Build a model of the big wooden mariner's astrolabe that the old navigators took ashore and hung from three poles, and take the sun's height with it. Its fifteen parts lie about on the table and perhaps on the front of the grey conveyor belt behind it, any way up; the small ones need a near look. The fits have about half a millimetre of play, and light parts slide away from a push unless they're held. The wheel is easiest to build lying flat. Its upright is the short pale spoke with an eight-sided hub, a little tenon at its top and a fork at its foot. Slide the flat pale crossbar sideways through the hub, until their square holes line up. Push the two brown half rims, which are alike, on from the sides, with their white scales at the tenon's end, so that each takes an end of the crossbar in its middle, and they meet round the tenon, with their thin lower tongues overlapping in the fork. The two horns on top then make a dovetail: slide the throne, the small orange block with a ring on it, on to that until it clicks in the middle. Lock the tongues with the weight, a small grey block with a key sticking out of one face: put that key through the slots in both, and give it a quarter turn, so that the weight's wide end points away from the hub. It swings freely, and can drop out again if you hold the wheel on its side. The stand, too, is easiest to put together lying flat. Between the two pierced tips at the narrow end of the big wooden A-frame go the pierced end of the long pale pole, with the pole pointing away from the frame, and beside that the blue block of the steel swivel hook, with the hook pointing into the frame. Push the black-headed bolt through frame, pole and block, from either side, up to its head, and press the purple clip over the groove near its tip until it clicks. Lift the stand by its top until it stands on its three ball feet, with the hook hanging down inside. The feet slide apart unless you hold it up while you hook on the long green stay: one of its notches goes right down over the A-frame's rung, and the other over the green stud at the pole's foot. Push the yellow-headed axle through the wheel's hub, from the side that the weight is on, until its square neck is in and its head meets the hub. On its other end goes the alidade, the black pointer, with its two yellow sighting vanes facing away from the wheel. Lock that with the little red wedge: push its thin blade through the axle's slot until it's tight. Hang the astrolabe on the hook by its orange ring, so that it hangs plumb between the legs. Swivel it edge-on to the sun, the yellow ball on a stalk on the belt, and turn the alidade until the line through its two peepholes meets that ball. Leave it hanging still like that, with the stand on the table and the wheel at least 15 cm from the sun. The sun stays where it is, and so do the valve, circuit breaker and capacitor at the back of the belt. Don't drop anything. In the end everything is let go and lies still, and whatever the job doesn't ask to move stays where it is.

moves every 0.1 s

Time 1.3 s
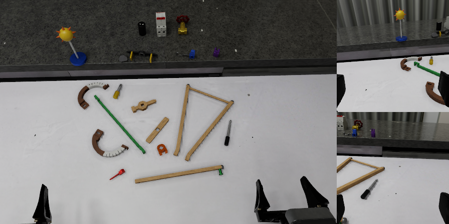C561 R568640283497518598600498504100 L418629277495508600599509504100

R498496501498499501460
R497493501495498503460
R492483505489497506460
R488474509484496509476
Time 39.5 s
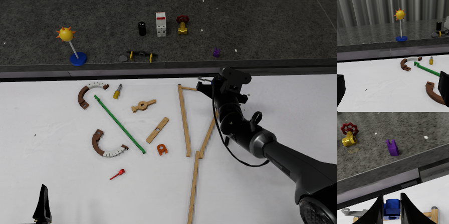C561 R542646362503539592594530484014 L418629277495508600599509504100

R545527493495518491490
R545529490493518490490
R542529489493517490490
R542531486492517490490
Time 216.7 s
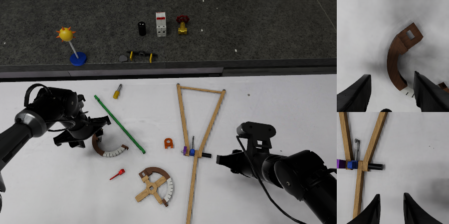C561 R545649298484591539597521490021 L441664318501600500590499544045

hold
hold
L501506500500500500486
L501513500500500500486
L501520499500500500493
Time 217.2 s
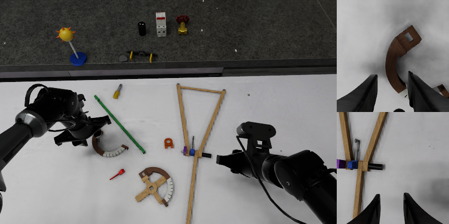C561 R545649298484591539597521490021 L441665319501600501590498544032

L500524497
L500523496
L501519496
L501513496
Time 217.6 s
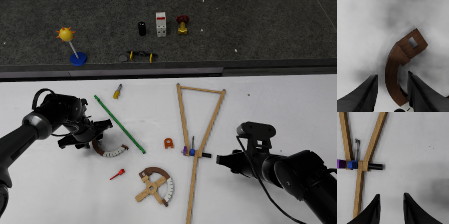C561 R545649298484591539597521490021 L441671319501600501590499544032

L501512496
L501512496
L500513496
L500513495
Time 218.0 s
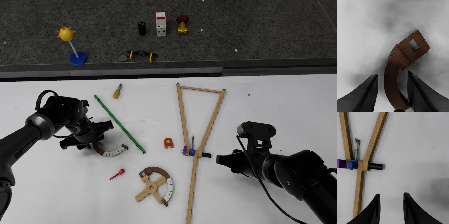C561 R545649298484591539597521490021 L441674319501600502590498544032

L500512495
L500511495
L500508495
L501506495
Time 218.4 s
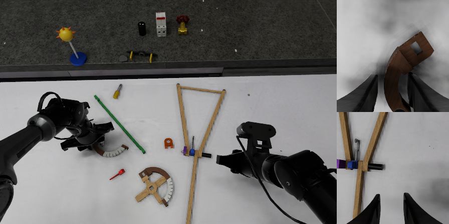C561 R545649298484591539597521490021 L441675319501600502590499545032

L501505495
L500505495
L500505495
L500505495
L500504496498501500469
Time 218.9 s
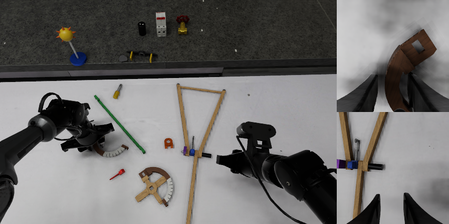C561 R545649298484591539597521490021 L441676318501600501590499544024

L500502498499501500469
L501501499499501500484
L501500499500500500487
L501500499500500500487
L501501500500500500487
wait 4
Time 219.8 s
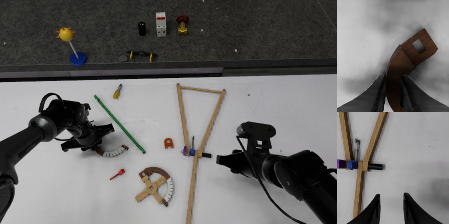C561 R545649298484591539597521490021 L441676318501600501590499544014

R499499499500497499488 L500494499
R497497498500494499488 L499487499
R494496496500487498494 L500476498
R491494494500482497500 L500466497
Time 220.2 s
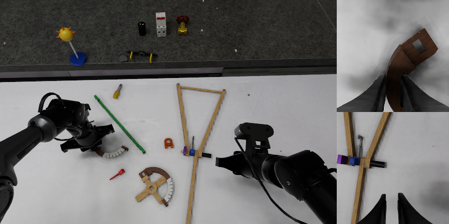C561 R544649297482591538598520498009 L441674317500600499590500543014

R491493494500480496500 L503458491504501500490
R491494495500480496500 L506456484505503499490
R491495495500482497500 L506461479505503499490
R490496495500483497500 L506467473504504499490
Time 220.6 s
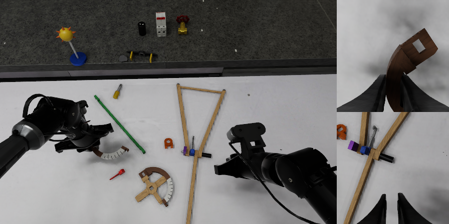C561 R541647296478591535597517518009 L444662312502600504592497539014

R490498496499483498500 L507470470504505499490
R489498496499483498500 L508471469504506499490
R488500496499482498500 L510476466504508499490
R488500496499482498500 L512480464504509499490
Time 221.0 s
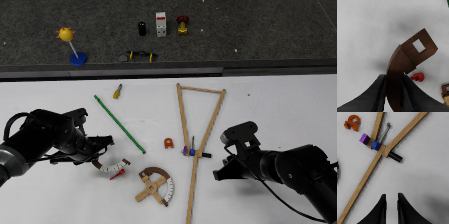C561 R539646296474591532592514535009 L448653301504600509595494531014

R488500495498482498500 L512485463503509499490
R487501495498482498500 L515496466502511500490
R486501495498482499500 L519506468500512501490
R486502495499482499500 L520512471500513501490
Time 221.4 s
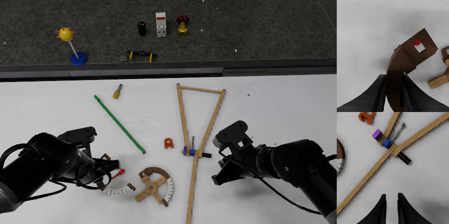C561 R536646296471592527585512552009 L454652288505600508598494517014

R486502495499482499500 L522519480499512501490
R486502495498482499500 L524526488499511502490
R486502495498482500500 L524530492498510503490
R484503495498480500500 L523536495496509504490
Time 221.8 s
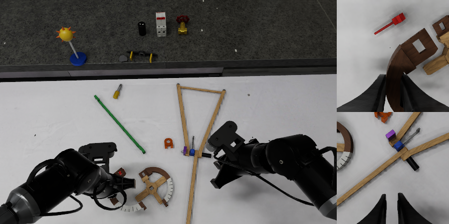C561 R532647296468592522574510567009 L463660282504600505600496503014

R481504495499477500500 L521539497496508504490
R485503495498483501500 L514528500497505503490
R484503495498482501500 L509519502499503502490
R482505495498480501500 L506514503
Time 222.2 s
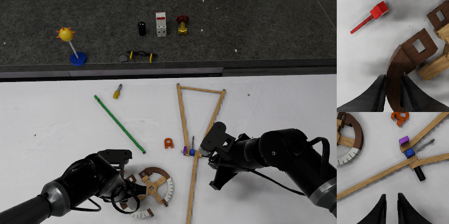C561 R529648297464592517559508580009 L467669280501600501600499497014

R479507495499476502500 L505510504
R478508495499474502500 L503506505
R477509495499473503500 L500503504
R476510495499473503500 L500502504
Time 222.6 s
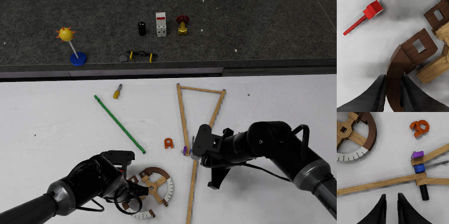C561 R523652298461591509535506593009 L468670280501600501600499496014

R476512495499473504500 L500502504
R475513495499474504500 L500502504
R474515495499474505500 L500501504
R474516495499474505500 L500500503
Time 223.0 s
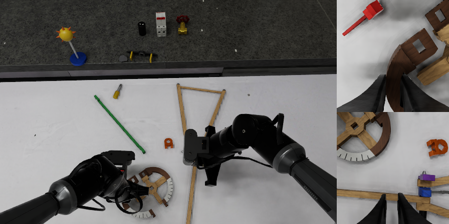C561 R517658299458591499508504600009 L468671280501600501600499496014

R473519495500474506500 L500499502
R473520496500474507500
R474521495499476507500
R476519493499479506500
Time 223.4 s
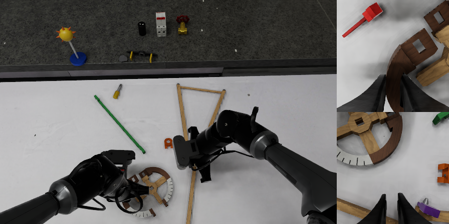C561 R510668301456589491482501598009 L468670281501600501600499496014

R480514491498484506500
R482509490497489505500
R484505489497492505500
R485503488497494504500
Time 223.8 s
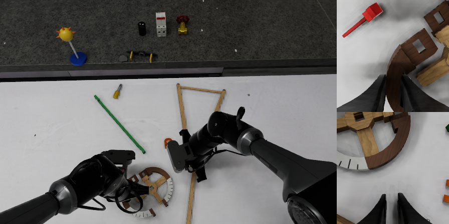C561 R507674302456589487471499596009 L468670281501600501600499496014

R486501487496495504500
R488498486495496504500
R488497486495497504500
R488497486496497504500
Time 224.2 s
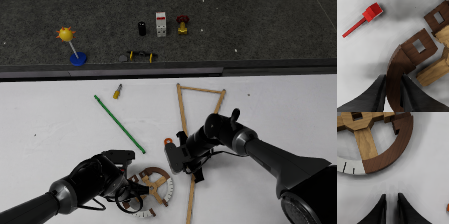C561 R505677302455589487470499595009 L468670281501600501600499496014

R488498486496497504500
R489498485495497503500
R491498484495497503500
R492498485495498502500
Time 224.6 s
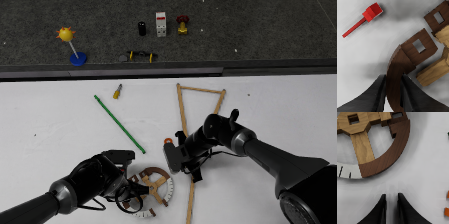C561 R504677302454588487470498595009 L468670281501600501600499496014

R493498485495498502500
R493498484494497502500
R493498484495497502500
R493498484495497502500
R495498486495498502500
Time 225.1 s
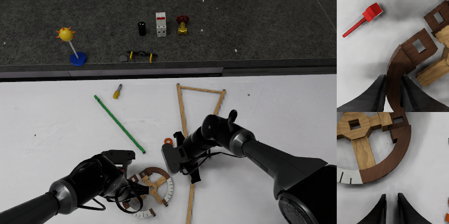C561 R503677301454588487469498595009 L468670281501600501600499496014

R498499488495498501500
R500498490496499501500
R500498491497499501500
R501499493
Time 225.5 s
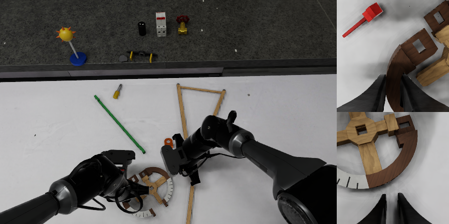C561 R502677299453587484468500595009 L468670281501600501600499496014

R501499496
R501499498
R501499498
R500499499
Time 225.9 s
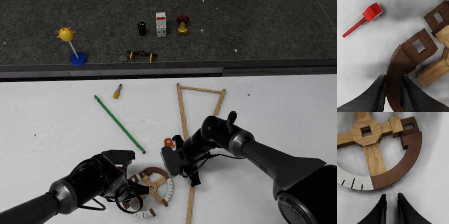C561 R502677298453586483468502595009 L468670281501600501600499496014

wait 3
L500505501
L500509501
L500509501
L499511500
L498512498498500501490
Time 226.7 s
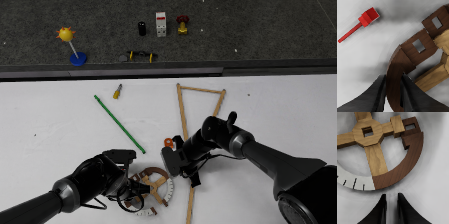C561 R502677298453586482468502595009 L469672282502600502600498496014

L498513498
L498512498
L500509499
L502507499
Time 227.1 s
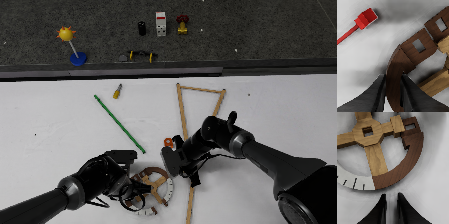C561 R502677298453586482468502595009 L469675282501600502600499496014

L502505499
L502503499
L502501500
L501501500
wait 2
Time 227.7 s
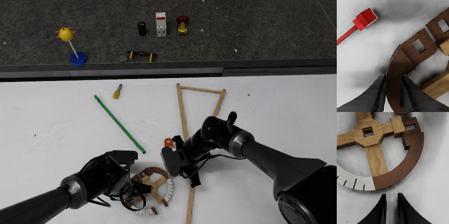C561 R502677298453586482468502595009 L469676282500600501600500496014

hold
hold
hold
L502500499
L502500499
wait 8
L501500501
R499499500 L502500502
R498499499 L503500502
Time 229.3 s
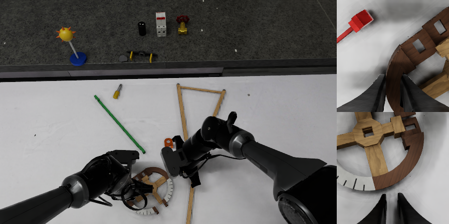C561 R502677298453586482468502595009 L470676283501600501600499496014

R497499499 L504500503
R497499499 L504500503499500500490
R498499499 L504500503
L504500502
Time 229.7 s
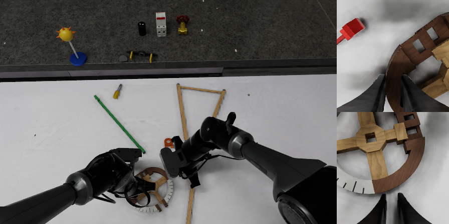C561 R502676297453586482467501594009 L472676284502600501600499496014

L503499501
L503499501
L503499502
L503499502
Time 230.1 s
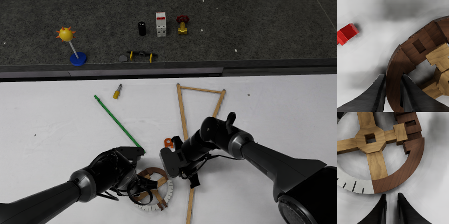C561 R501676297453586482467501594009 L473676285501600501600499496014

L503499502
L504499502
L503499502
L504499502
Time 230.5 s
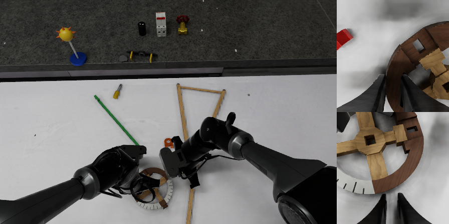C561 R501676297453586482467502595009 L475676286501600501600499496014

L503499502
L504499502501500500490
L504499503
L503499502
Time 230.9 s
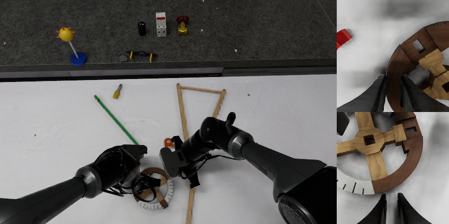C561 R501676297453587483468501595009 L475676286500600500600500496014

L503499502
L503499502
L503499502
L503499502
L503499502
L503500502
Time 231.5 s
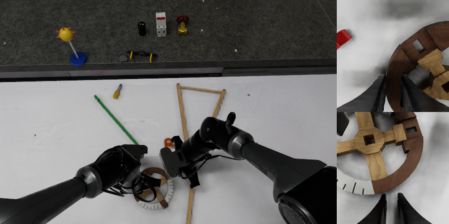C561 R501676297453587483467501595009 L475676286500600500600500496014

L503500502
L502500501
L502500501
L502500501
L502500501
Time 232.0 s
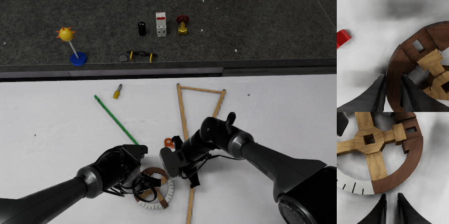C561 R502676297453587483468501595009 L475676286500600500600500496014

L502500501
L502500501
L501500501
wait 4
R500500500 L500500501500499500514
R501500501 L500500501500500500509
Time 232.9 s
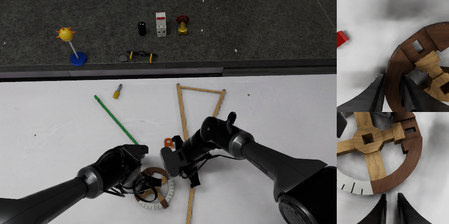C561 R502676298453587483468501595009 L476676287501600501600499496020

R504498502 L499495500500500500505
R506497504 L495490497
R510490505 L495484497
R515482507 L494478496
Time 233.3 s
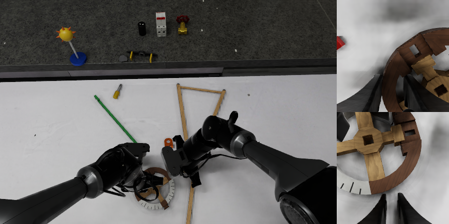C561 R503675298452586482468502595009 L477675288503600503600498496023

R518477509 L493471495
R520476509 L491467494497499503500
R518481508 L489472493497499504500
R515485507 L488477492497500504500
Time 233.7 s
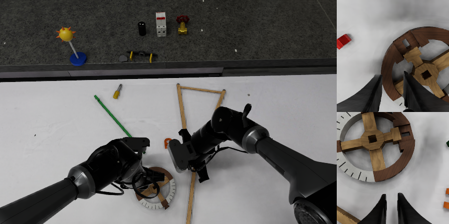C561 R507667299452586482468502595009 L478666288504600504600496496023

R511492506 L488487493497500504500
R508496506 L489492493497500504500
R506499505 L489495494497500504500
R506500505 L489496494497500503500
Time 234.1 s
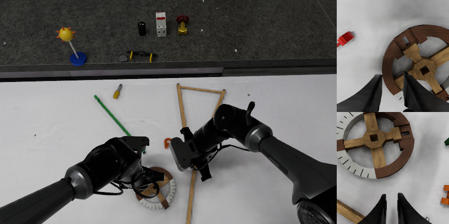C561 R508666300452586481467502595009 L478664288503600503600497496023

R506500505 L489496494497500503500
R506500505 L489497494497500503500
R504500504 L491498495498500503500
R502500503 L493499497
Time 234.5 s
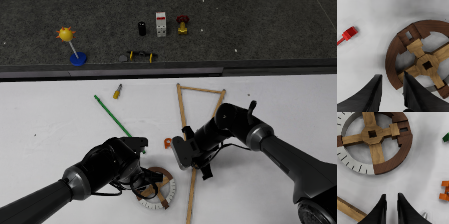C561 R509666301453586482468502595009 L477663287502600502600498496023

L495501498
L496501499
L497501499
L498501500
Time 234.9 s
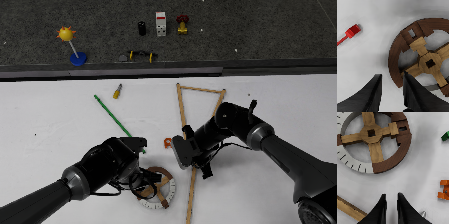C561 R509666301453586483468501595009 L476663286501600501600499496023

hold
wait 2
R504496499501503498500
R508491499502506497500
R516482498503512495500
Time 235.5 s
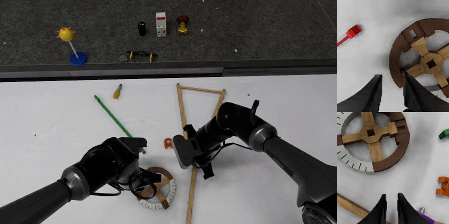C561 R510663301454587485471501596009 L476663286501600501600499496023

R524478497504517492500
R529478498505521491500 L504497504501500499535
R531480499505523491500 L507494508501499498535
R530485500505522492500 L516488518502498496520
